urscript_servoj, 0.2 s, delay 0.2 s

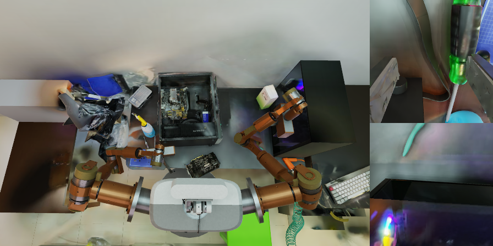R joints 146 -108 -41 -115 118 -139 28, 343 -453 251, -3 1 -100, 100 1 -3, 84. L joints 58 94 -26 -121 -33 126 73, 208 184 96, 4 8 -100, -15 99 8, 40. Camera -2 42 1373, 31 0 -95, 1 -100 0
servoj([2.5525, -1.8872, -0.7131, -2.0143, 2.0630, -2.4342, 0.4915]) # right
rq_move(1) # right
servoj([1.0095, 1.6445, -0.4612, -2.1163, -0.5815, 2.2034, 1.2790]) # left
rq_move(133) # left

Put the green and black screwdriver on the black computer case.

servoj([1.1369, 1.5893, -0.4088, -2.1587, -0.4628, 2.2116, 1.4068]) # left
rq_move(136) # left
